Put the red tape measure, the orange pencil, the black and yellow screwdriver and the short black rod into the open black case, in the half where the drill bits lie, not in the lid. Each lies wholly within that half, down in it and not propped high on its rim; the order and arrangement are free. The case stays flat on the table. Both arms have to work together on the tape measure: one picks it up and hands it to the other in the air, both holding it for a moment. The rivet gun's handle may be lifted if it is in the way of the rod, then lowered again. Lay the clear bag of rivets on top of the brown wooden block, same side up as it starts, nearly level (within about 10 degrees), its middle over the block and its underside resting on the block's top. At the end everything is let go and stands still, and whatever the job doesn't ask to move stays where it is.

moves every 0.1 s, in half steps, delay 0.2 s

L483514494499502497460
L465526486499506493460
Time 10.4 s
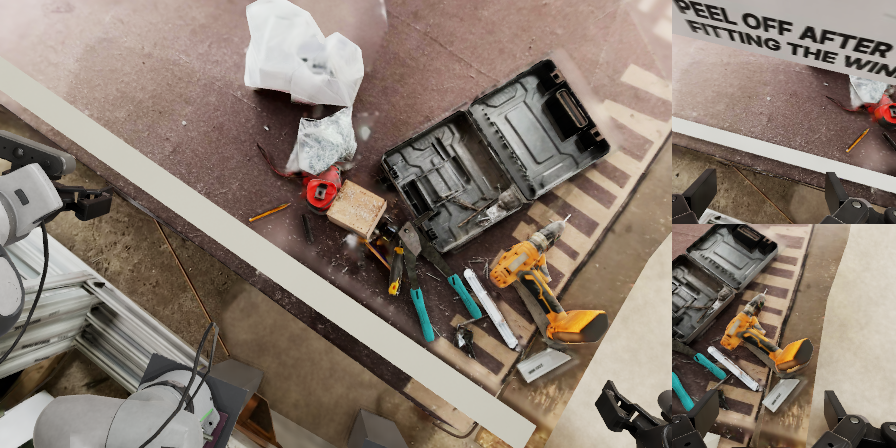C580 R614719224517588544593501463088e513662115 L400721306519588544593498464089e402662158

L447548480498510490460
L440564477498514486460
L445568475498516486460
L458578481498518486470
L472582489499518484479
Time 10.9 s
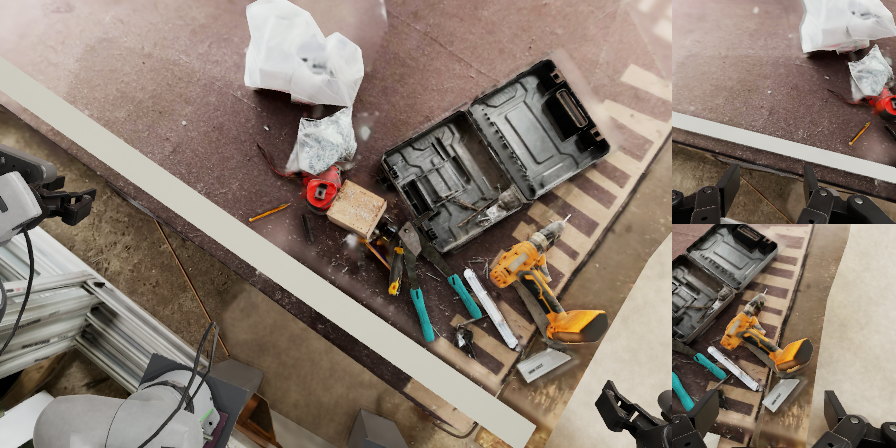C580 R614719224517588544593501463088e513662115 L392727304524587542592493461052e400663158

L480586495497520483489
L490592507499520482500
L498594514499518482500
L502596519499518482500
L510596522499518482500
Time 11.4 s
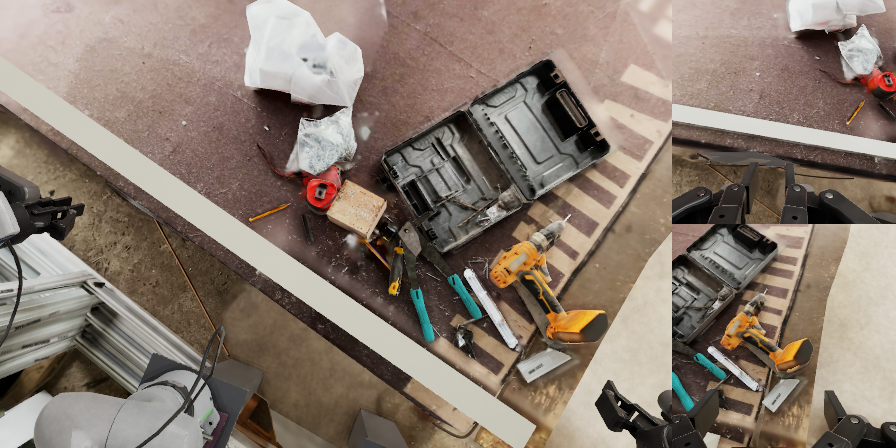C580 R614719224517588544593501463088e513662115 L385743300537586537586483452026e393662163

L513596526499518482500
L513596526499518484500
L514594528499518484500
L511590529499518484500
L508580530498516486500
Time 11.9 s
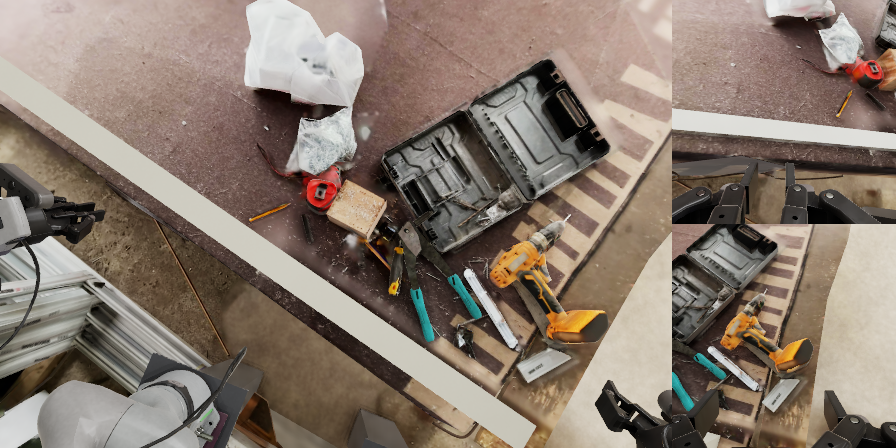C580 R614719224517588544593501463088e513662115 L388762301551581531578472444027e382660175

L504562526499514488500
L498550523500512491500
L495542520500512491500
L495536515500510491500
L497530512500510491500
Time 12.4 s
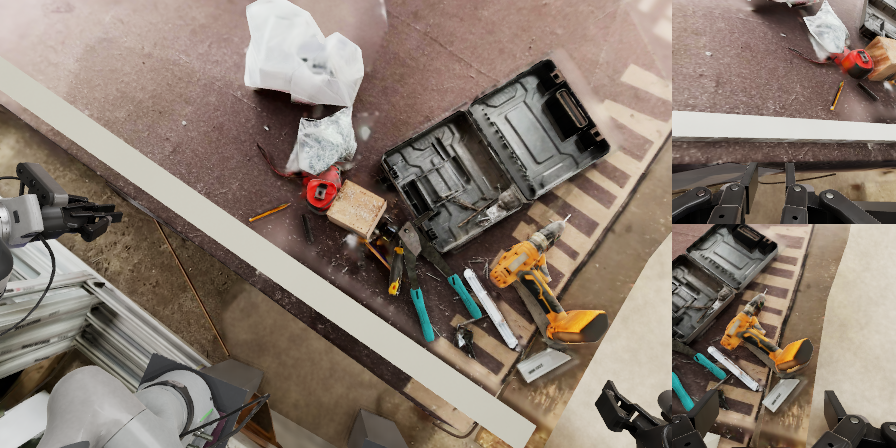C580 R614719224517588544593501463088e513662115 L390776304561576523569464438027e373660190

L499522511500508491500
L500516509500508491500
L502512510501508489500
L502510510502508490500
L504510511502508490500
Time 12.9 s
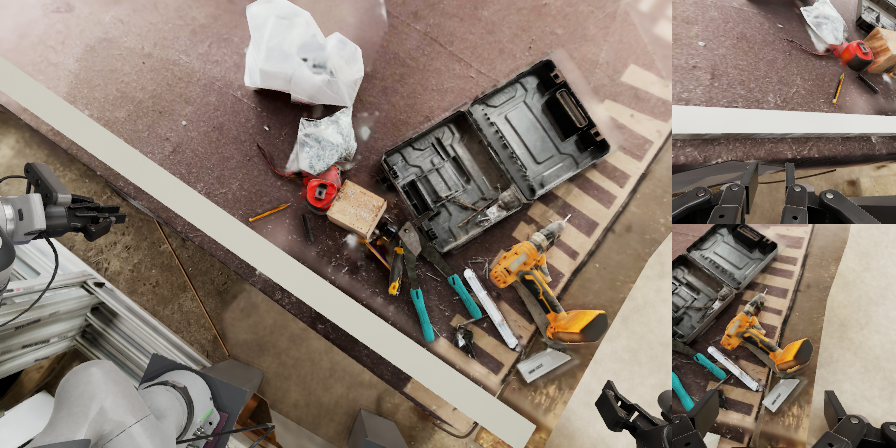C580 R614719224517588544593501463088e513662115 L390783304564574520566461435027e368662196

L504504511502506490500
L505500509502506492500
L505494509503504493500
L503492508502504495500
L501492507502504495500
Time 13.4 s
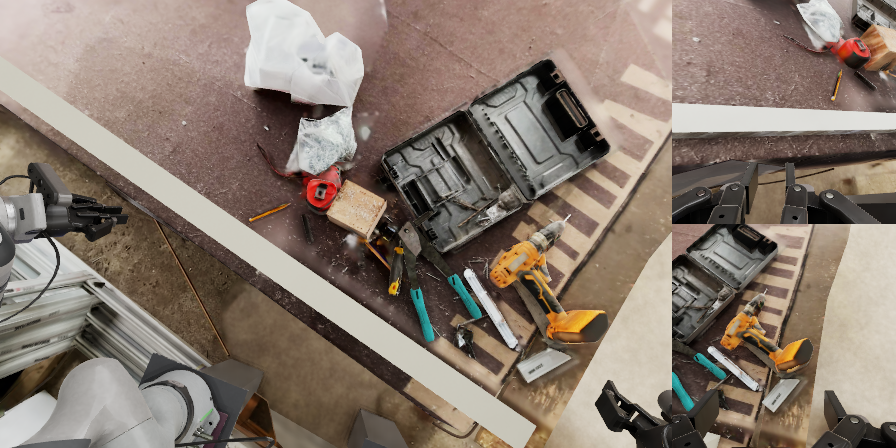C580 R614719224517588544593501463088e513662115 L390785304566573518563459434027e366664199

L501494507502504495500
L501494507502504495500
L503494508502504495500
L503494508502504495500
L503494508502504495500
L503494508502504495500
L501494507502504496500
L501494507
L501494507
L502496505
L501496503
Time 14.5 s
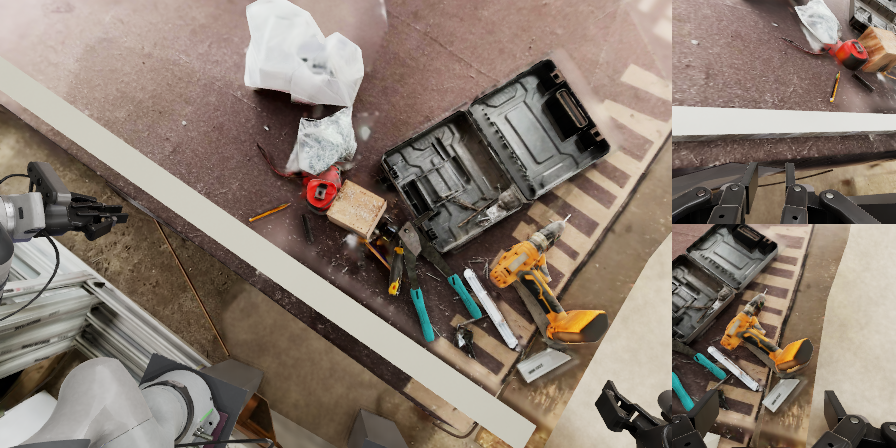C580 R614719224517588544593501463088e513662115 L390785305567572518562459433027e365664199

L501496503
L501496503
L501496503
L501496503
L501498503
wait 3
L504500500e496504500
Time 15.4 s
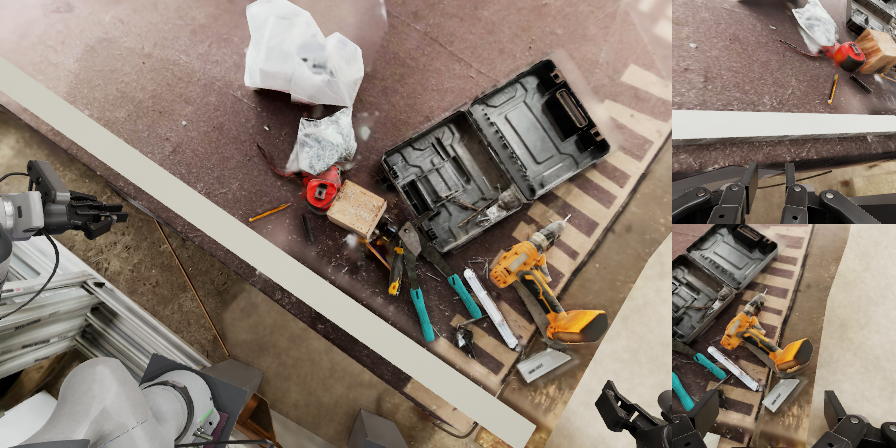C580 R614719224517588544593501463088e513662115 L390784305568571518561458433027e364665199

L520500500496506498500e491508505
L542500499492514498500e483514512
L569502498487522500500e474520523
L591502498480528504500e467528533
L609504493477534507500e462536544
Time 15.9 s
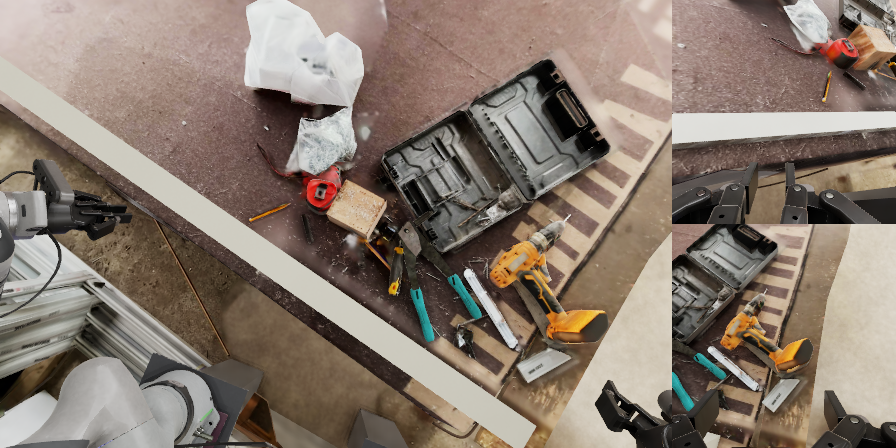C580 R614719224517588544593501463088e513662115 L393785304569571513557458430027e363666201

L620504489474538513500e458542553
L624506484475540517500e456550563
L623508481476540524500e454558571
L617512479477540531500e456564581
L609516482483538538500e460572592
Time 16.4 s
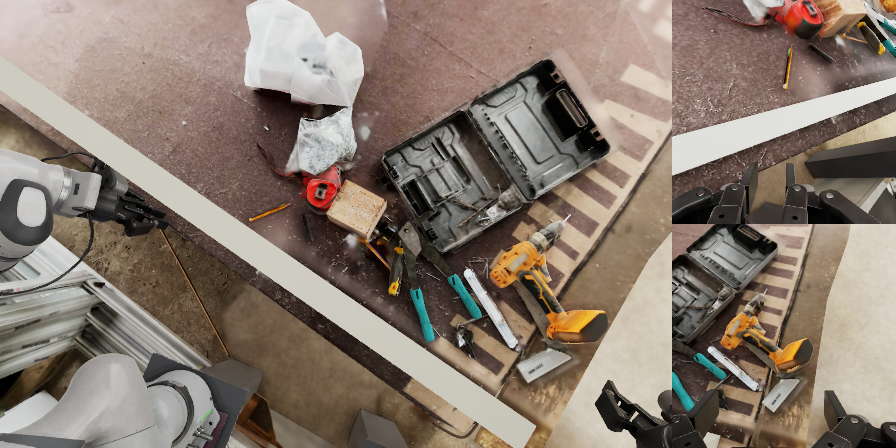C580 R614719224517588544593501463088e513662115 L413788301563576485541451423027e357672210

L602518489489534543500e467576601
L597522500497530545500e475582607
L592522511505524546500e486584612
L589524521511518547500e496586615
L591520533519512544500e508588613
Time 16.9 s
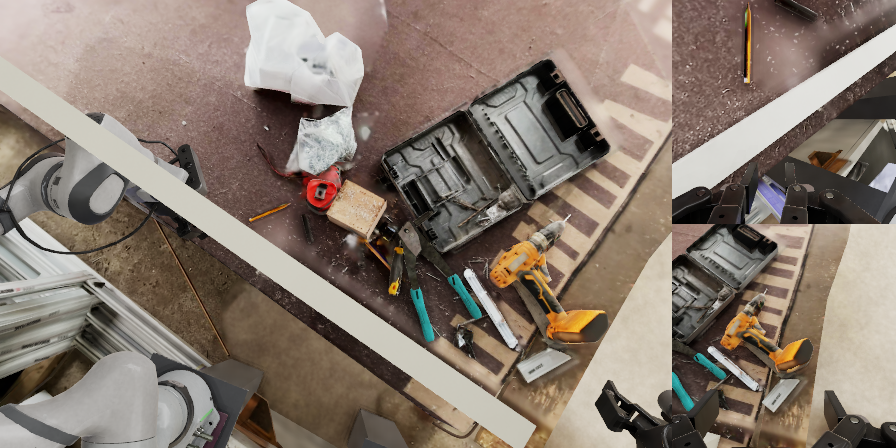C580 R614719224517588544593501463088e513662115 L432794297532588464533454417027e352683229

L591518542526508540500e516588610
L592512549531502534500e523584603
L591508550533498528500e530580593
L588502549534494522500e531574580
L583496545533492515500e530566569
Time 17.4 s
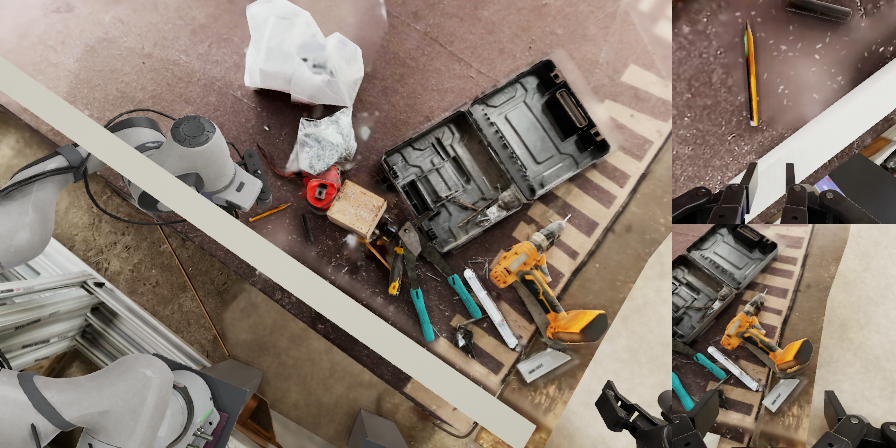C580 R614719224517588544593501463088e513662115 L447800302501597475534476409027e356696250

L575492539529492509500e526556554
L560488532523492504500e520544538
L543484522515494500500e512532523
L526482516510494498500e502520510
L513480510506496496500
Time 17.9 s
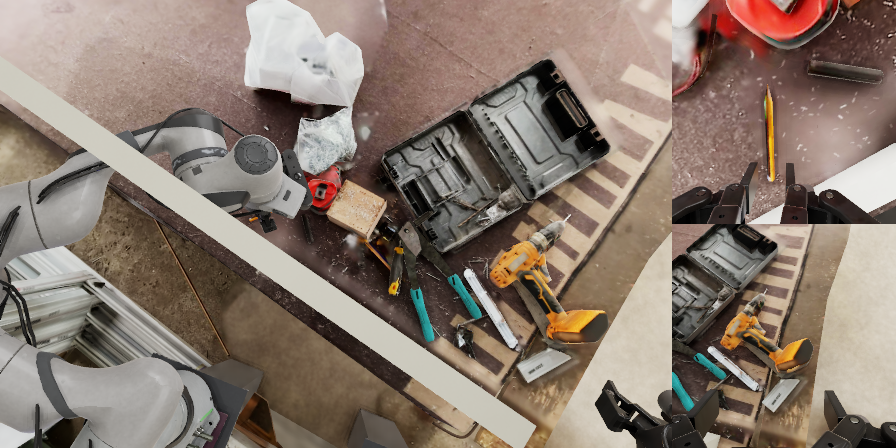C580 R614719224517588544593501463088e513662115 L460803309490599493537497407027e362706262

L508480506504496495500
L507478503503496497500
L508478502
L508478502
L508478502
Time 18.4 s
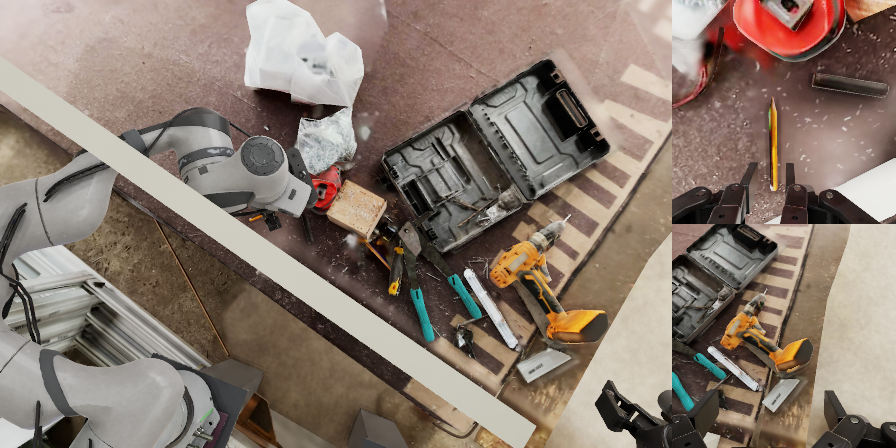C580 R614719224517588544593501463088e513662115 L461803310489599494538499408027e363708264

L510478502
L510478502
L510478502
L510478502
L510478502
L508480502
L503488497
L500494496
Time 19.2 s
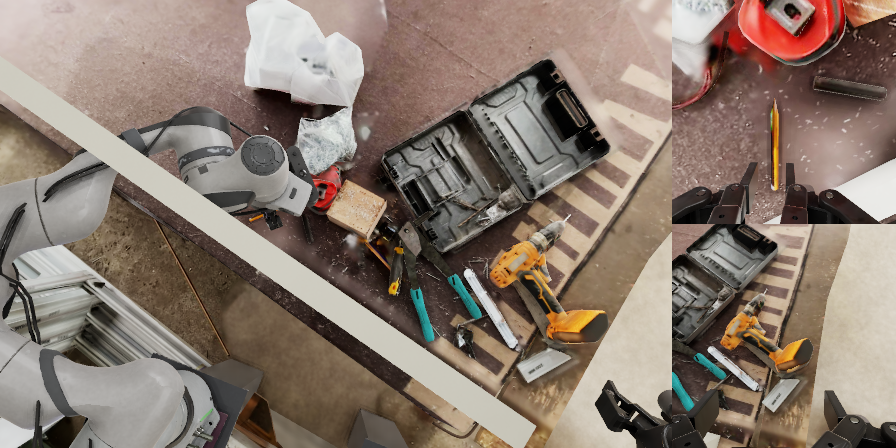C580 R614719224517588544593501463088e513662115 L462802311490599495539500408027e363708264

L499500493
L497502492
L497502492
L497502492
L496502494
L496502494
L496502494
L497502492
L499502493
L499502493
L499502493
L498502495
L499522493
L499540493
L500544496
L502550495501502498500
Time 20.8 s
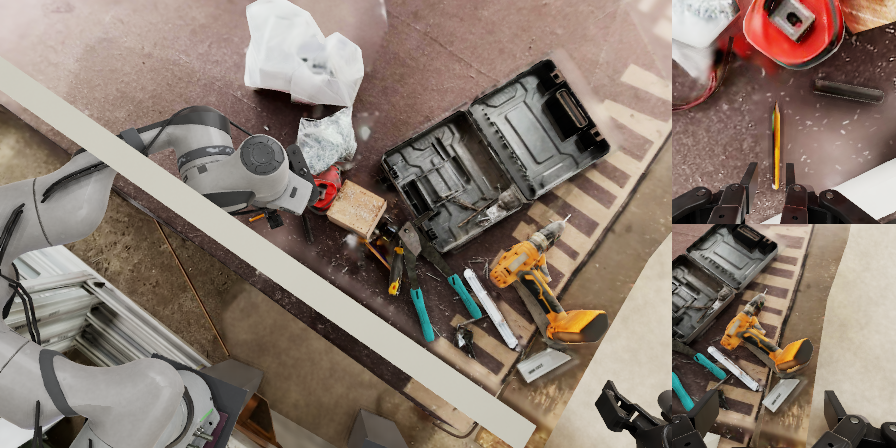C580 R614719224517588544593501463088e513662115 L462801311490599496539500408027e363709264

L508548497
L512544499
L513540500
L513534501
L513528501
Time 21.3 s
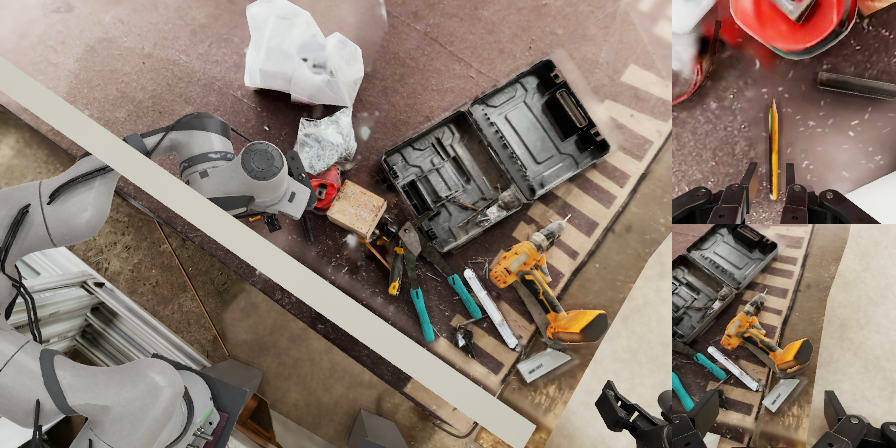C580 R614719224517588544593501463088e513662115 L461808310489599495539500408027e362712264

L512524503
L509522504
L509520504
L509520504
L509520504
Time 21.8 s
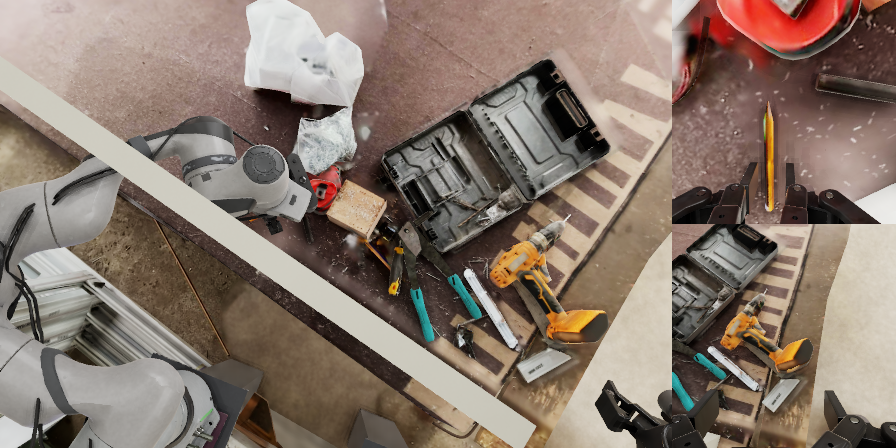C580 R614719224517588544593501463088e513662115 L461811309490599495539500408027e362713265

L509522504
L509520504
L509516504
L511514505
L510512507
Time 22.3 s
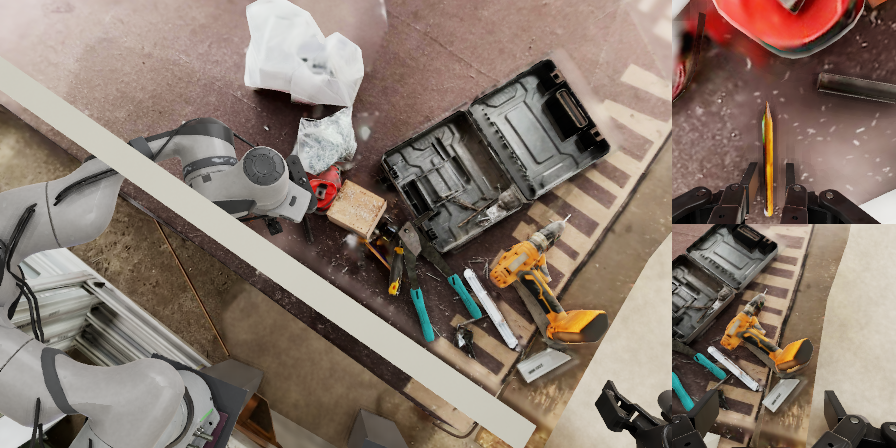C580 R614719224517588544593501463088e513662115 L461812309490599495539500408027e362714265

L510512507
L510512507
L510512507
L510512507
L508512506
L505512504
L503512503
L501512503
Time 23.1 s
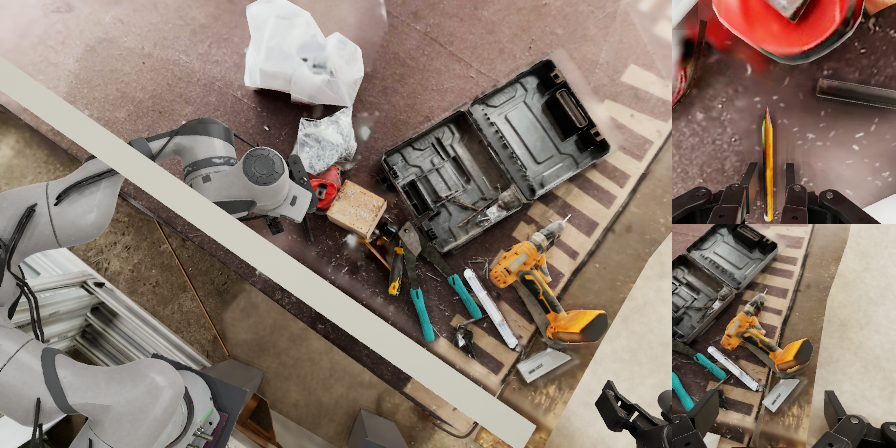C580 R614719224517588544593501463088e513662115 L462813310491600496539500408027e362714265

L501512503
L501512503
L501512503
L501512503
L501512503
L499512502
L499512502
L499512502499502502474
L499512502499502502474
L499512502499502502477
L494508504499500502487
L490502502499500502493
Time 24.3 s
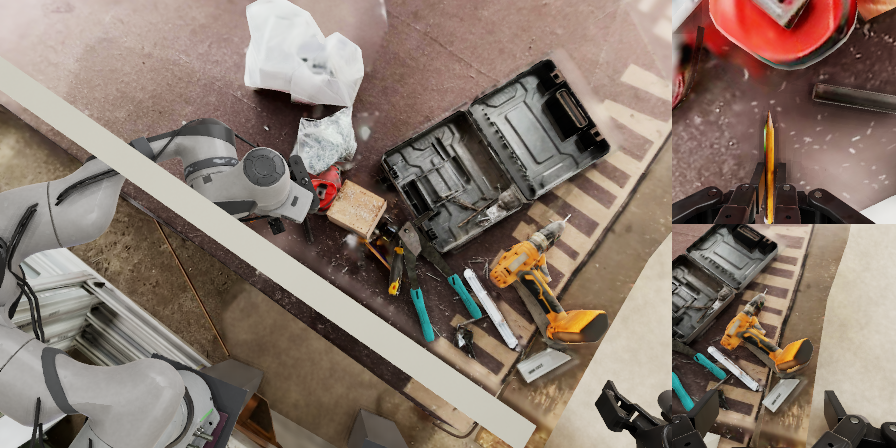C580 R614719224517588544593501463088e513662115 L463812310492600496538500408010e363714265

L490502502499500502493
L490502502499500502493
L490502502
L490502502
L490502502
L490502502
L490496502
L490490502
L488470501
L484448501
L475432497
L467418490
L469430486
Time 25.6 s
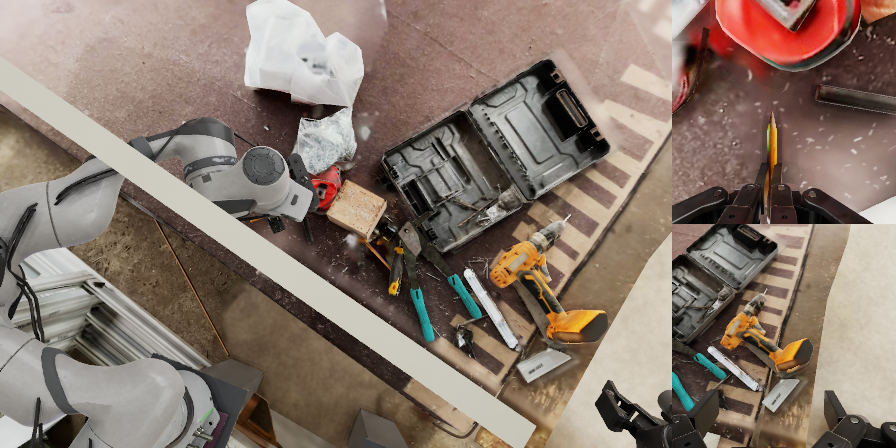C580 R614719224517588544593501463088e513662115 L463811310492600496539500408007e362714265

L473448481498506504493
L481466478498506504493
L488474477498506504493
L493476477497506503493
L492476479497506503493
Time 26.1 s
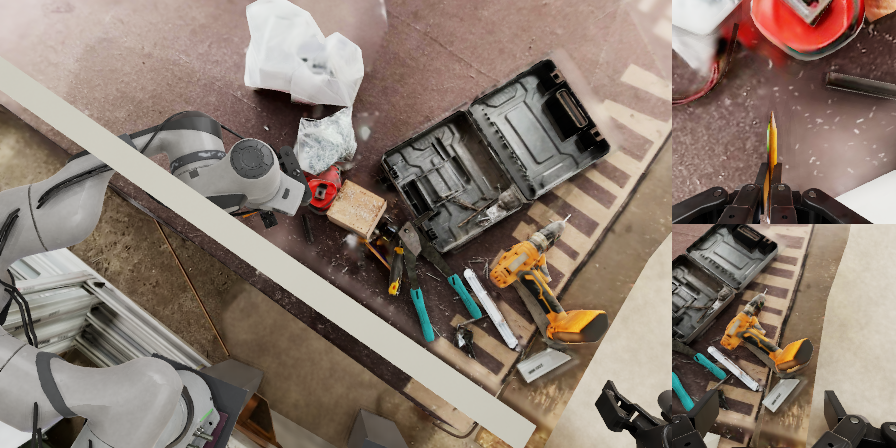C580 R614719224517588544593501463088e513662115 L460805312493600497540501409007e360711262

L491476481497506503493
L491476481497506503493
L491476481497506503493
L491476481497504503493
L491476481497504503493
L491478485
L492480488
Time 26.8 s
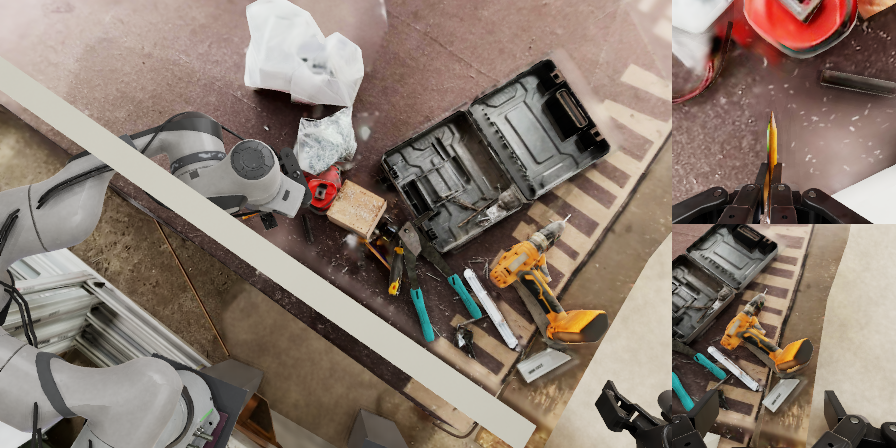C580 R614719224517588544593501463088e513662115 L460804311492600497540500408007e360711262

L492482488
L493484490
L494488493
L494490493
L495490496
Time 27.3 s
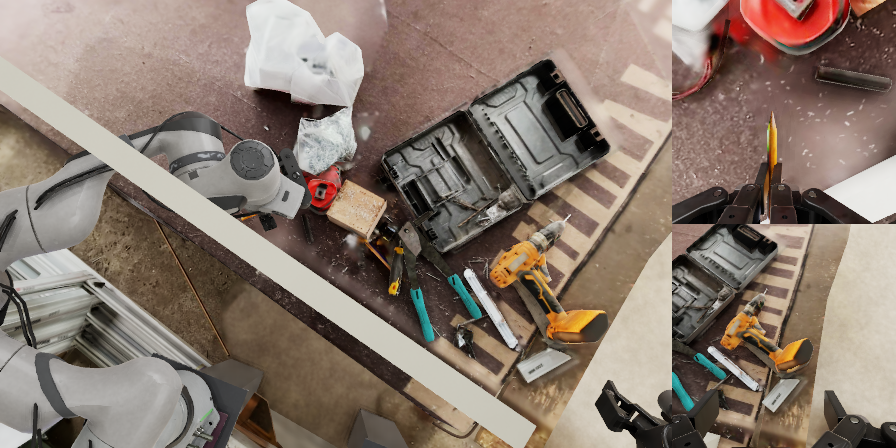C580 R614719224517588544593501463088e513662115 L459803310492600496539500408007e360710261

L497492497
L497494497
L498494495
L498494495
L497494497
L497494497
L497494497
L497494497
L497494497
L499494497
L499496497
hold
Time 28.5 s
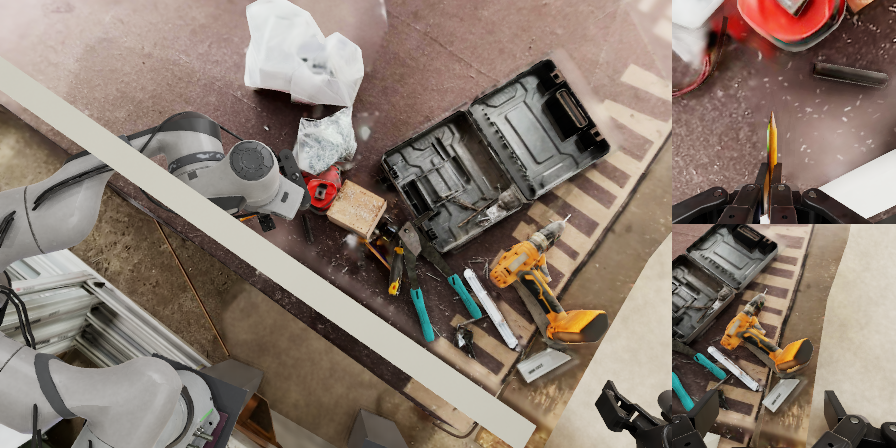C580 R614719224517588544593501463088e513662115 L459802309491600496539499408007e359709261

hold
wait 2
L499488511503506499494
L497478521503514497493
L503470528507526494494
L507470534510536493494
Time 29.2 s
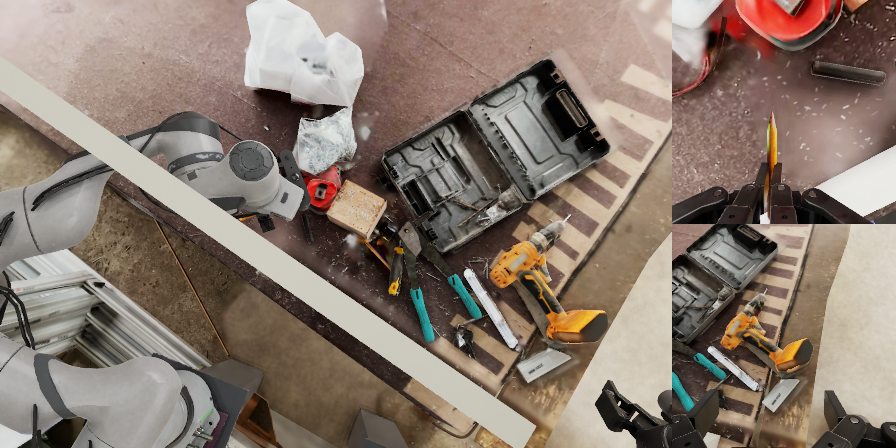C580 R614719224517588544593501463088e513662115 L459801309491600496537500407007e359709260

L516472536512544492494
L526474538516550490494
L540478542517552488493
L550478545517554486494
L558480546518554484493
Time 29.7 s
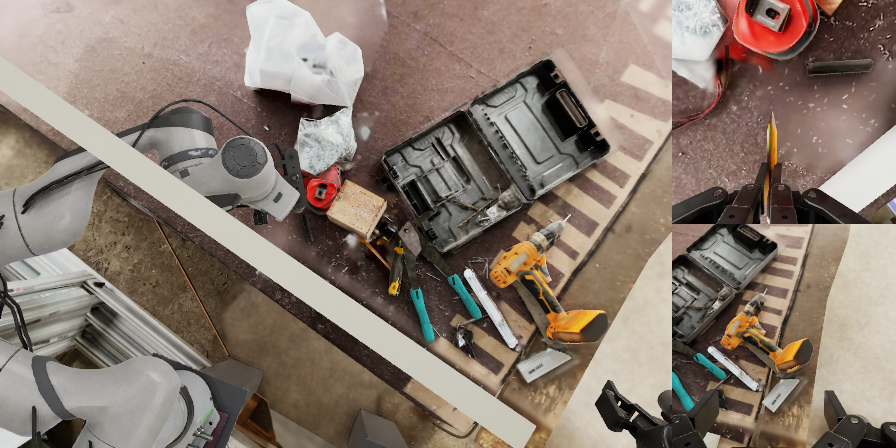C580 R614719224517588544593501463088e513662115 L460795314494600502513503401007e358708259

L568482549518554484494
L579484549516552483494
L587484551516552483494
L594486554515552482493
L600486556515554481493
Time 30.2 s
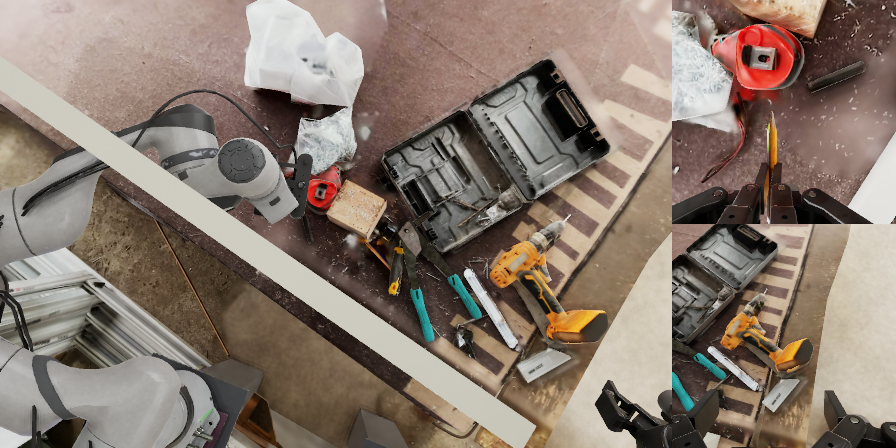C580 R614719224517588544593501463088e513662115 L467791320503599512480512403007e359708260

L603490558515554481494e536536543
L606492557515554482494e539534544
L606498557515552482493
L608502558514552484494
L610506557514552484494
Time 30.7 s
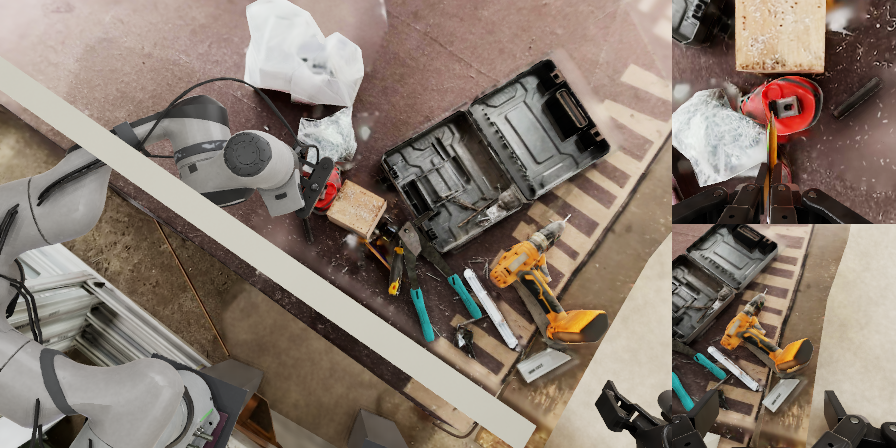C580 R614719224517588544593501463088e513662115 L482786327515597517450522416007e363711265

L613508556514554484493e558538551
L615512552515554482494e561538550
L613514552515552482494
L612516549512552483494
L611518546512552483494
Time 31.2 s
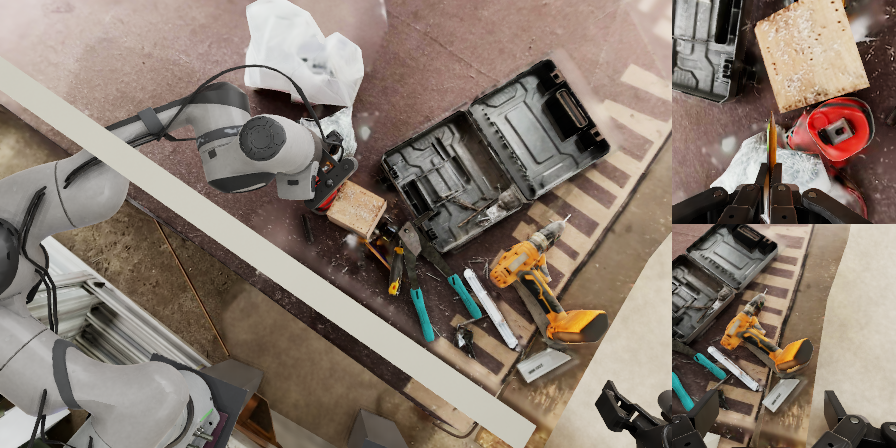C580 R614719224517588544593501463088e513662115 L499784334528594518427533440007e371713272

L612520543509552484494e572540544
L612524538509554484494e576536541
L609528536509554484494
L604528537511552485494
L601530533511552485494e577538533
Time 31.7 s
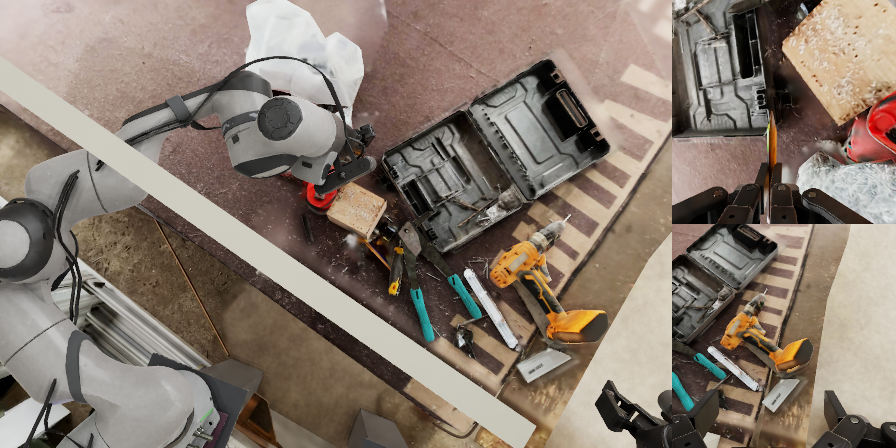C580 R614719224517588544593501463088e513662115 L516784340540591514414542470007e382717278

L599536530510552483494e579538529
L593540527512552483494
L587542526513552486494
L582544522513552486494
L579548519511552485494e577540520
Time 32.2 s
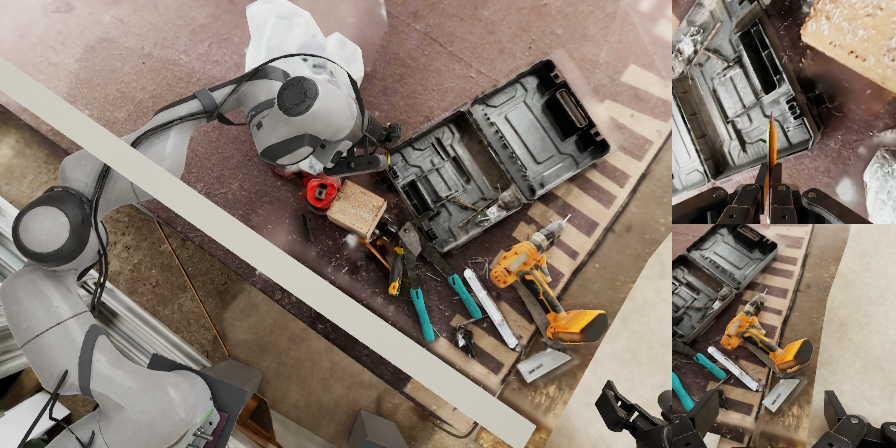C580 R614719224517588544593501463088e513662115 L530786343549587505413549503007e393721283

L571552513511548485494e572534515
L564556514511546485494
L553552513512540488494
L546550510511538490494e556528508
L539558502509530491494e548524505
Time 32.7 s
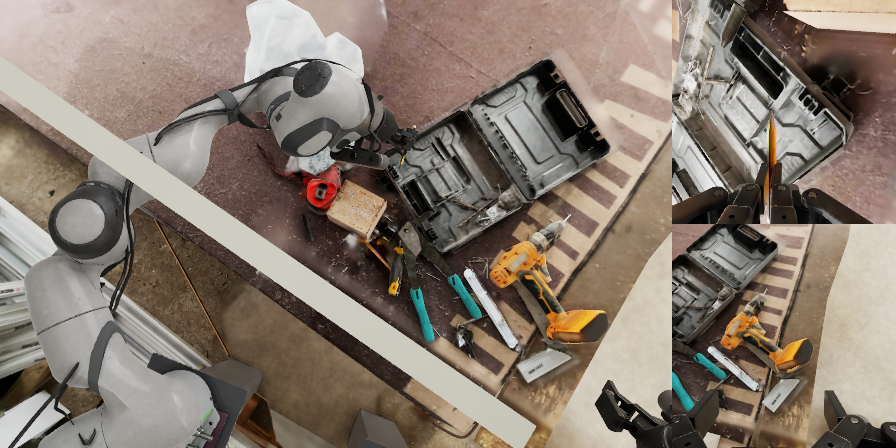C580 R614719224517588544593501463088e513662115 L541791344555583494423554534007e403726286

L534564498507522494494
L529560500506514496494
L525554498503508497494
L521548498
L516546499e519506502
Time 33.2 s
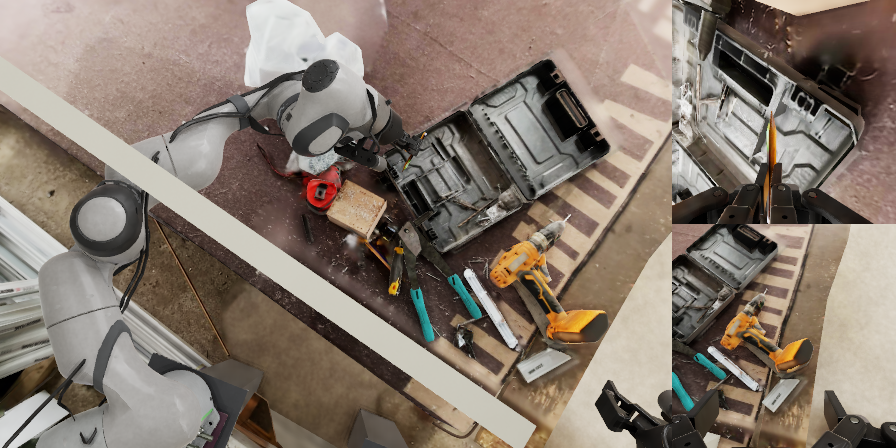C580 R614719224517588544593501463088e513662115 L545798342557581487432555549007e408729286

L513544500e517502501
L513540501
L508538502
L506534501
L504532500
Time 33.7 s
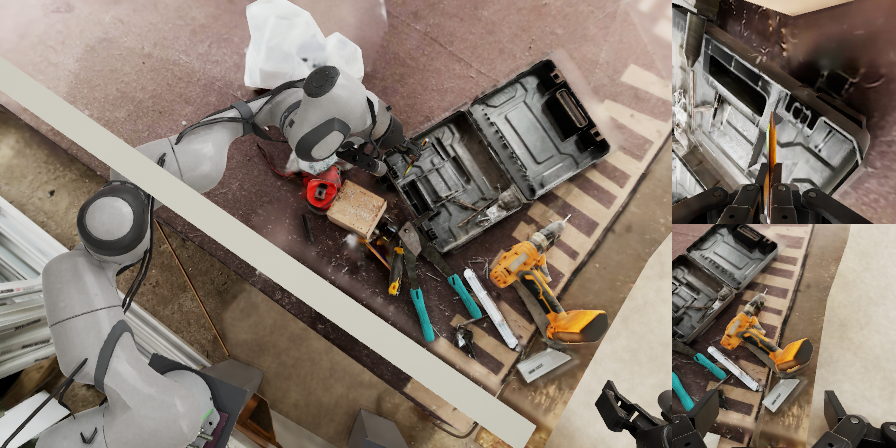C580 R614719224517588544593501463088e513662115 L547802341558580485434557549007e409730287

L504528500
L506524501
L506520501
L506520501
L506520501
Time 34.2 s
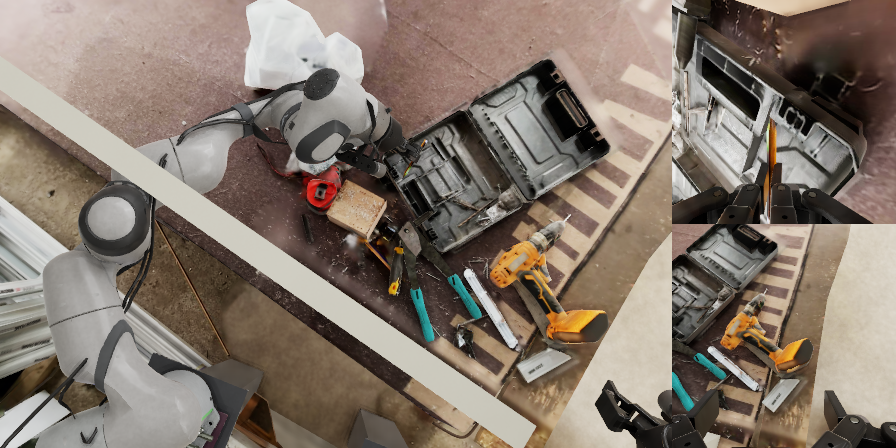C580 R614719224517588544593501463088e513662115 L546804341558580486434556549007e409730287

L506520501
L506520501
L506518501
L504512500
L501504503
L499500506
L497500507
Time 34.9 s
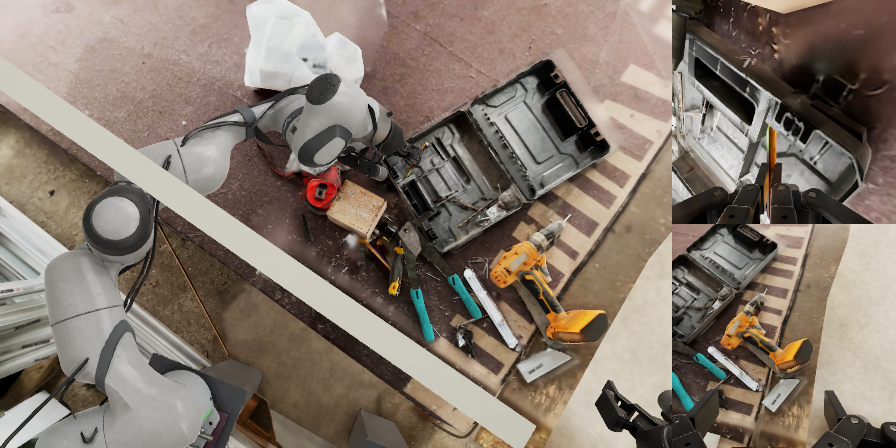C580 R614719224517588544593501463088e513662115 L548806340558580486434556550007e410731287

L498500505
L498500505
L498500505
L498500505
L498500505
L498500505
L498502505
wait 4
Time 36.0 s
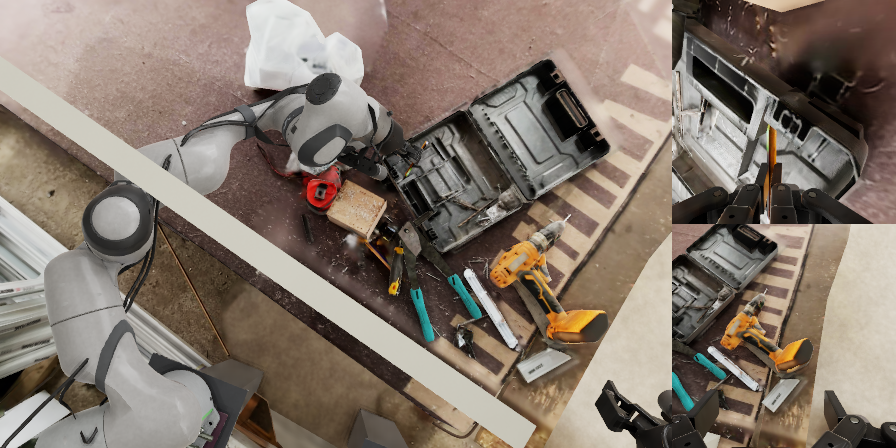C580 R614719224517588544593501463088e513662115 L547806340558581487434555550007e410730287

L502502501500498500516
L502500501500498500516
L502500501500498500514
L502500501500498500505
hold
hold
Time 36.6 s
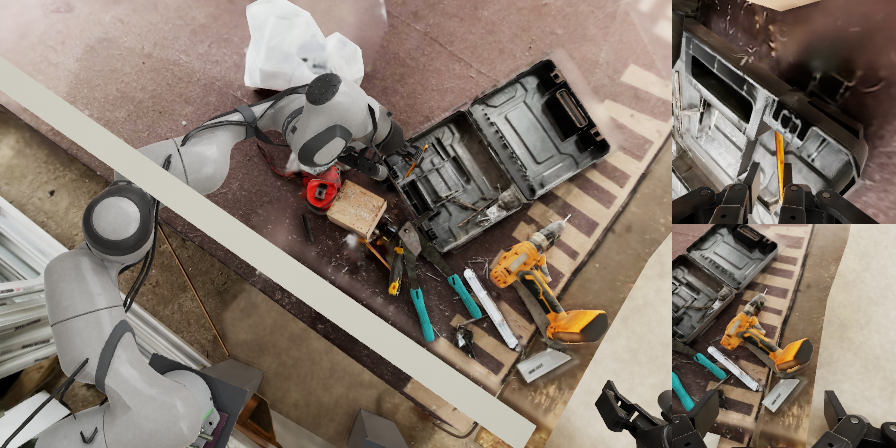C580 R614719224517588544593501463088e513662115 L547806341558581487434555550022e410730287

hold
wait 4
L496484500
L493466501
L486442502
L482422501
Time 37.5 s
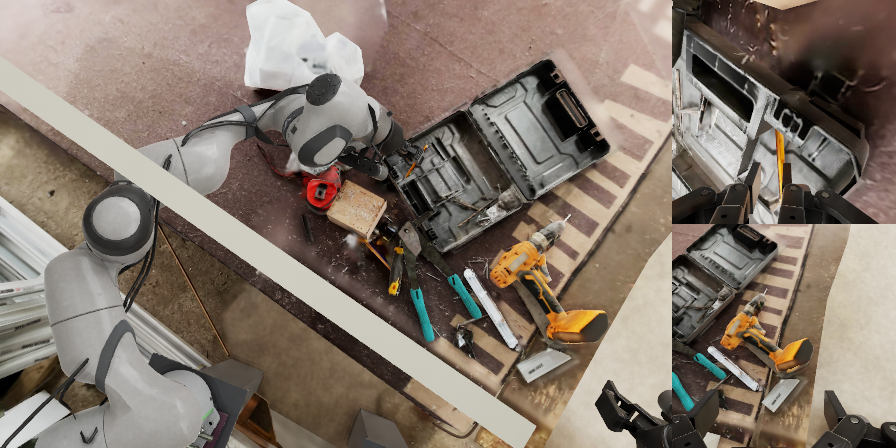C580 R614719224517588544593501463088e513662115 L547806341558581488433555550022e410730287

L452436504496496500513
L422458506491490500513
L399482509486486498510
L417494499486490498500
L417492489485490495500
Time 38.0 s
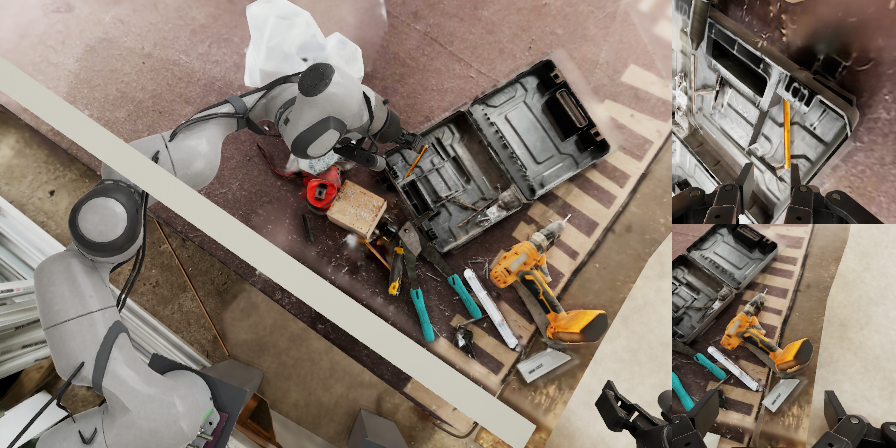C580 R614719224517588544593501463088e513662115 L543797346558581492431555547034e406725286

L420484479485488495500
L415478474484484493500
L435476475485488493500
L431468468486486492500
L427462462486484492500
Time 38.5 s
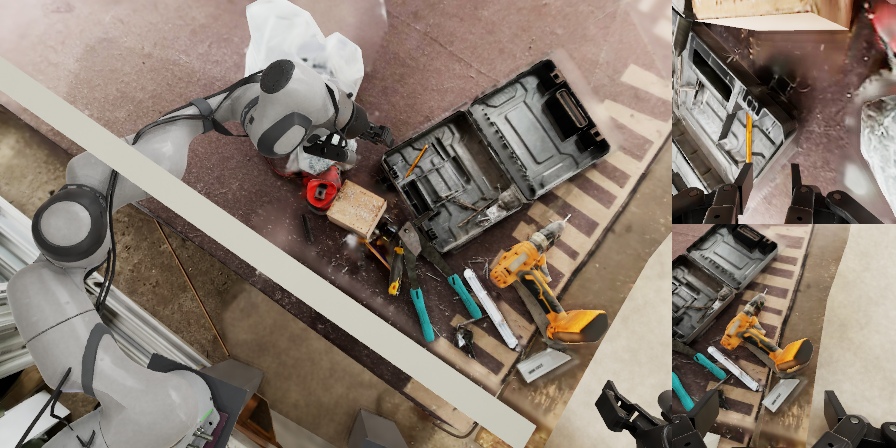C580 R614719224517588544593501463088e513662115 L527798348559580493427557537035e393724283

L421456457486482492500
L436462462490488493500e427466462
L432458456490488493500
L432454451487486494500
L424452445487482494500
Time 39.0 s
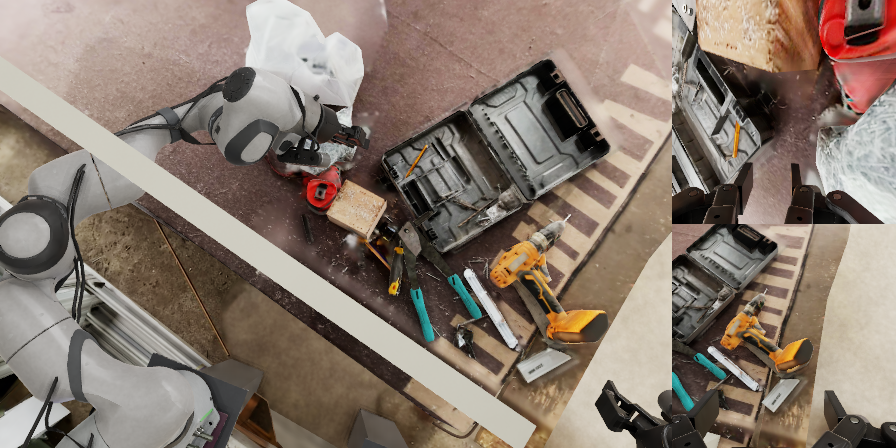C580 R614719224517588544593501463088e513662115 L514795346562578495425561526035e380722278

L440458453489486495500
L437454449489486495500
L437450445488484492500
L432444438486480492500
L447452447490486493500
